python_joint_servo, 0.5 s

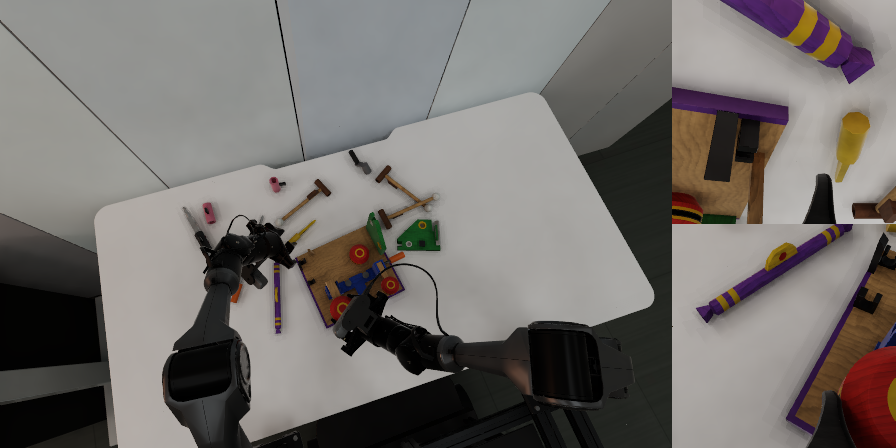R joints 60 128 -56 52 -25 -27, 251 78 81, 59 42 -69, 59 -81 1, 57. L joints -14 133 -82 -44 36 -90, 459 158 53, 23 -44 -86, 90 44 2, 39. Camera 197 119 916, 29 -10 -95, -33 -94 0
right.servo_j([1.051, 2.238, -0.979, 0.908, -0.445, -0.476])
right.gripper.move(0.057)
left.servo_j([-0.244, 2.327, -1.433, -0.764, 0.624, -1.575])
left.gripper.move(0.039)

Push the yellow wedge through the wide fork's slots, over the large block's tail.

right.servo_j([1.046, 2.215, -0.988, 1.019, -0.380, -0.599])
right.gripper.move(0.016)
left.gripper.move(0.037)
